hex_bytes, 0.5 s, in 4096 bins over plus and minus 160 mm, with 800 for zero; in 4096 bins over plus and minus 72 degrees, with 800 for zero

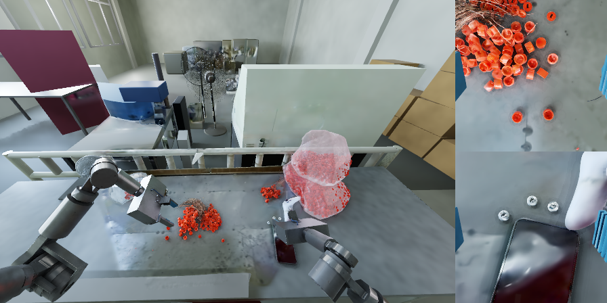R 238 620 336, -9 74 67, 99 0 13, 74. L -219 572 339, 44 90 5, 9 1 -100, 74. Base. Camera 727, 0 61 80, 100 0 0

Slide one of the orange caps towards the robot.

80080080080080080000080080080080080080000094680E800
